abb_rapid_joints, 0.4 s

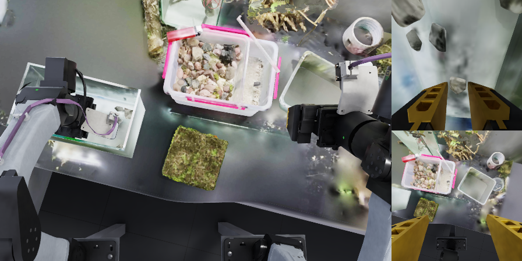R joints -12 76 98 -83 -6 -11, 272 -270 313, 49 1 -87, 2 -100 0, 93. L joints -1 104 62 -44 4 103, 324 212 21, 8 -8 -99, -97 24 -10, 30. Camera 134 -9 863, 20 -6 -98, -1 -100 6
T_ROB_R: MoveAbsJ [-11.7,76.3,98.2,-83.4,-6.2,-11.4], vmax, fine, tool0;
T_ROB_R: g_MoveTo 93.0;
T_ROB_L: MoveAbsJ [-1.0,103.6,62.3,-44.2,4.4,103.0], vmax, fine, tool0;
T_ROB_L: g_MoveTo 29.7;

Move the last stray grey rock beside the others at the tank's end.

T_ROB_L: MoveAbsJ [-1.2,103.6,62.3,-44.2,3.9,102.8], vmax, fine, tool0;
T_ROB_L: g_MoveTo 16.7;
